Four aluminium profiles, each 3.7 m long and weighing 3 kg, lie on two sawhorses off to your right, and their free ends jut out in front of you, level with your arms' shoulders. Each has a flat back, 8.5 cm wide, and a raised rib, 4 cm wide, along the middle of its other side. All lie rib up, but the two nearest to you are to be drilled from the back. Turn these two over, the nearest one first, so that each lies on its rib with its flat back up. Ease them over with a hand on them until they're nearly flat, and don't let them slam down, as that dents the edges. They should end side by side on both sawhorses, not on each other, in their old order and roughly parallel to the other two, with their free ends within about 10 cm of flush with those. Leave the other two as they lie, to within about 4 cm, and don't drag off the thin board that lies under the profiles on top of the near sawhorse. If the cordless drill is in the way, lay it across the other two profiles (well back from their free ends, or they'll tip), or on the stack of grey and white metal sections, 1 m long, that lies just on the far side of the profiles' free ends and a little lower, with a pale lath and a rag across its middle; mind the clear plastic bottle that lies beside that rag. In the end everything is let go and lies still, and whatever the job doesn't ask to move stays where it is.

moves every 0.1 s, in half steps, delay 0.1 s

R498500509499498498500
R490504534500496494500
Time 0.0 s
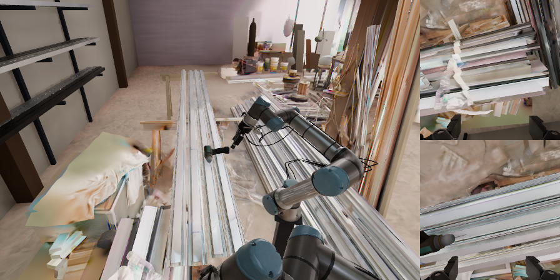C529 R531672539453588509480499402088 L484669325451586512479502402088

R479510574502492485500
R464522619503486474500
R447540665503480466500
R435562704503474458500
R424590732502468452500
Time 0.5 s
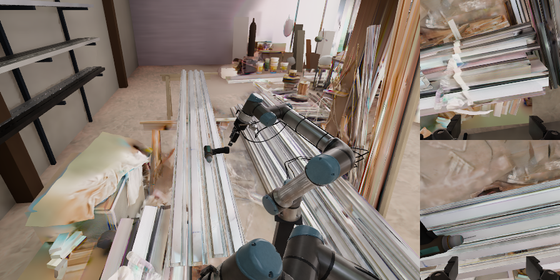C529 R527674552462592507485502401088 L484669325451586512479502402088

R440578684500474463500
R435600691500472461500
R435620691499470459500
R435640698497468457500
R448616655497474468500
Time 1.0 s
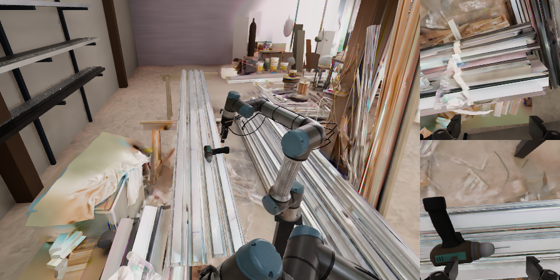C529 R516690585484599503502503400088 L484669325451586512479502402088

R453620641496474470500
R461610618497478474500
R469594593497482480500
R478566566498488486500
R486542539500492492500
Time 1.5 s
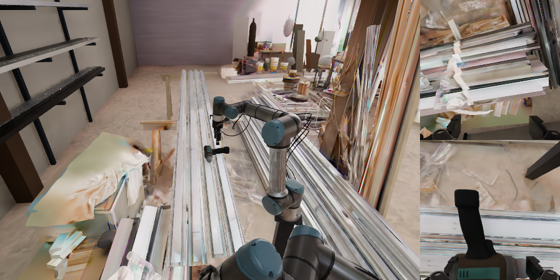C529 R510706604498600500514500401088 L484669325451586512479502402088

R491522521499496496500
R495510512
R497504505
hold
hold
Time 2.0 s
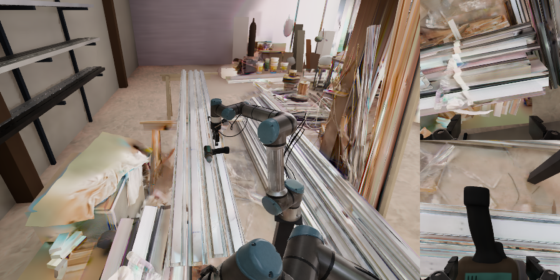C529 R509709606500600500516500401088 L484669325451586512479502402088

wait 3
R501508502
R499516504
R499524504
R499530504
R499532504
R499532504
R497534505
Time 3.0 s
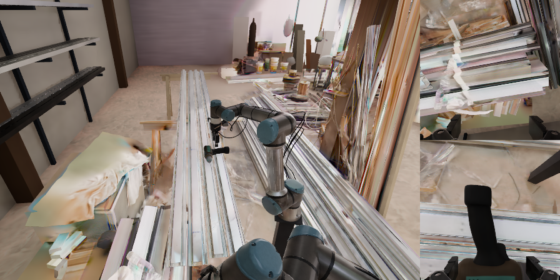C529 R509712607500600500516500401088 L484669325451586512479502402088

R497534505501502498500
R499534504
R499534504
R499534502
R499534502
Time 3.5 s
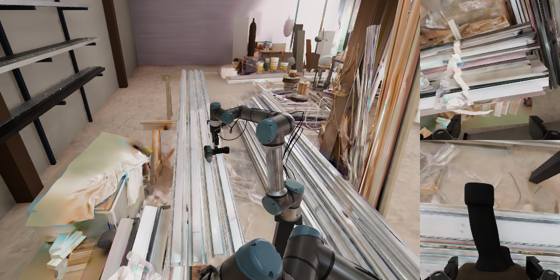C529 R508717608501600500515500401088 L484669325451586512479502402088

R500534500
R500534500
R500534500
R499534498
R499532498
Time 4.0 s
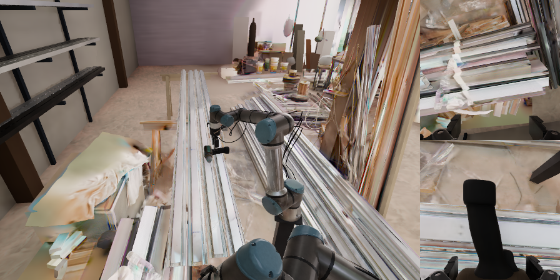C529 R508722608501600500515500401088 L484669325451586512479502402088

R499530498
R499528498
R499524498
R502522499
R502520499
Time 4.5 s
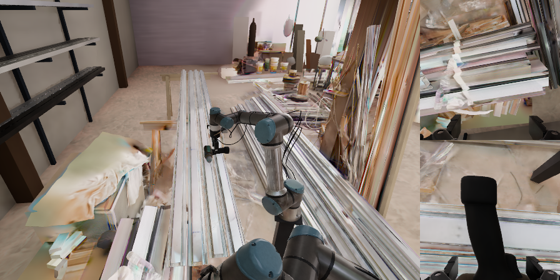C529 R508726608501600500515500401088 L484669325451586512479502402088

R502518499
R502516499
R500514500
R500514500
R500514500
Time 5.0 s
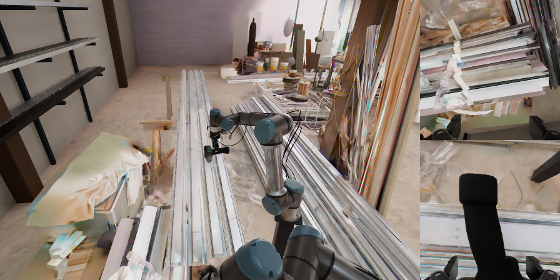C529 R508728608501600500515500401088 L484669325451586512479502402088

R502512499
R501512498
R501512498
R501510498
R500510500
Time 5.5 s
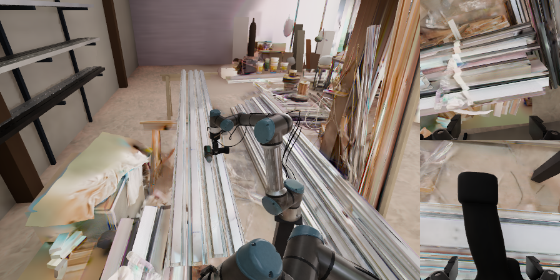C529 R508729608501600500515500401088 L484669325451586512479502402088

R500510500
R500510500
R502512499
R502512499
R501512498
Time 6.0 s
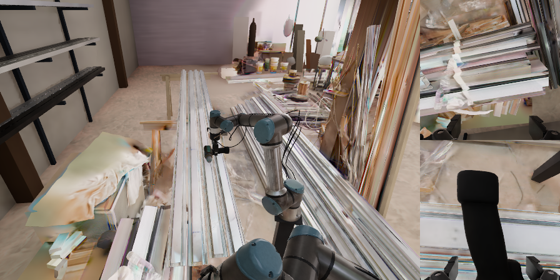C529 R508731608501600500515500401088 L484669325451586512479502402088

R502508499
R500506500
R500504500
hold
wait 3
R499500498500500500460
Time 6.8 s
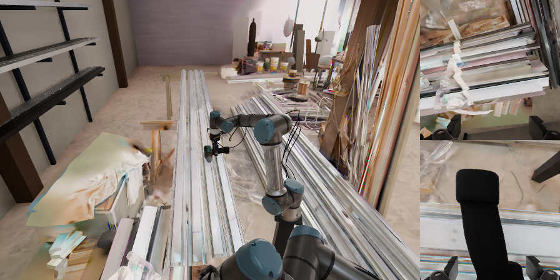C529 R508732608501600500515500401088 L484669325451586512479502402088

R499500498500500500460
R499500498500500500460
hold
R500498500501500502460
R500498500501500502460
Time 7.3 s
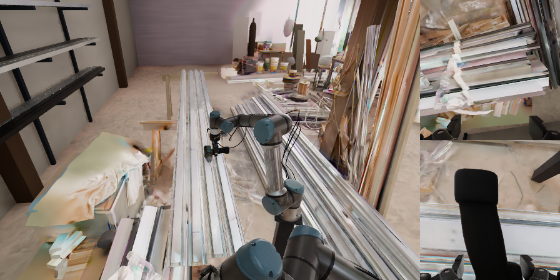C529 R508732608501600500515500401075 L484669325451586512479502402088

R500498500501500502460
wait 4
R501492502
R501486502
R500468500
R500448500
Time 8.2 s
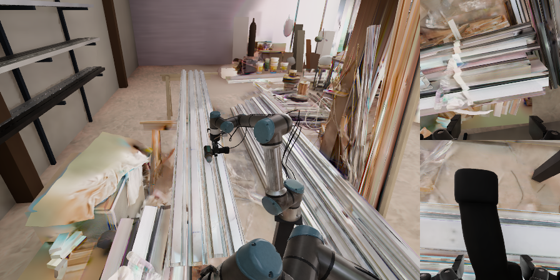C529 R508732608500600500515500401075 L484669325451586512479502402088

R499424502
R499408502
R499422502
R501442502
R501462502
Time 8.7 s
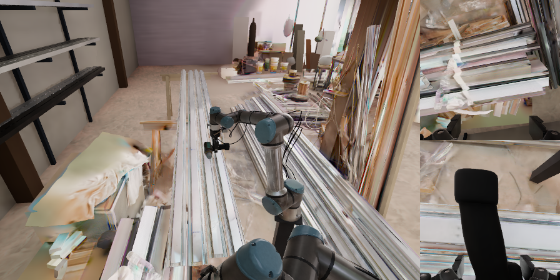C529 R508722608501600500515500401075 L484669325451586512479502402088

R501476502
R499484502
R499488502
R499490502
R501494502
